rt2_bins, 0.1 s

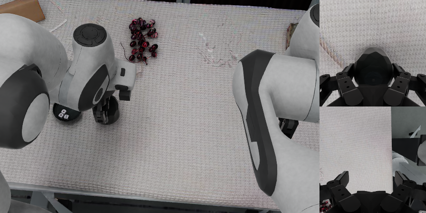R 324 -253 305, -2 1 -100, -100 2 2, 85. L 403 161 59, -1 0 -100, -100 -6 1, 68. Camera -145 -70 1222, 44 7 -90, 16 -99 0

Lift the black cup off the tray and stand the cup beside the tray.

0 128 128 128 128 128 128 0 129 126 126 128 128 128 171
